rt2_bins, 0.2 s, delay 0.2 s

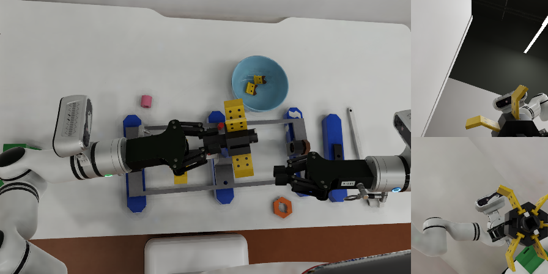R 218 -25 343, 3 98 -22, 75 -17 -64, 13. L 273 91 351, 8 -95 31, -94 2 33, 22. Camera 153 197 892, 23 -17 -96, -5 -98 17

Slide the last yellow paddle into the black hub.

0 127 109 118 117 136 119 197 128 128 128 128 128 128 255
